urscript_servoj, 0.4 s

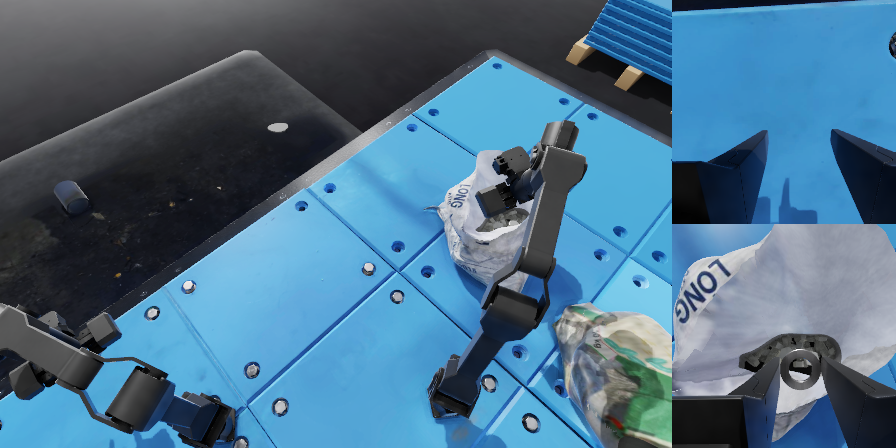R joints -31 107 114 -72 -7 -44, 382 -450 236, 43 -11 -90, 21 -96 21, 25. L joints 62 89 73 -68 0 26, 137 508 126, 5 10 -99, 59 -81 -6, 44. Camera -101 -13 944, 54 -4 -84, -10 -99 -2
servoj([-0.5335, 1.8593, 1.9854, -1.2605, -0.1267, -0.7593]) # right
rq_move(181) # right
servoj([1.0765, 1.5472, 1.2731, -1.1843, -0.0038, 0.4501]) # left
rq_move(125) # left

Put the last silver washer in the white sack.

servoj([-0.5453, 2.0182, 1.8554, -1.1442, -0.0775, -0.7851]) # right
rq_move(214) # right
